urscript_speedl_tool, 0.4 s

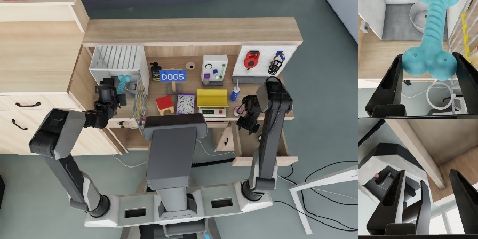R 332 964 427, 7 100 -4, 84 -8 -54, 48. L -291 742 514, -6 54 84, 100 6 3, 54. Camera 997, -1 89 46, 100 2 0

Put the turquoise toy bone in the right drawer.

speedl(in_tool([-0.027, -0.059, -0.039, 0.13, -0.17, 0.28]), a=5) # right
rq_move(140) # right
speedl(in_tool([0.033, 0.091, -0.062, -0.16, 0.02, 0.23]), a=5) # left
rq_move(224) # left
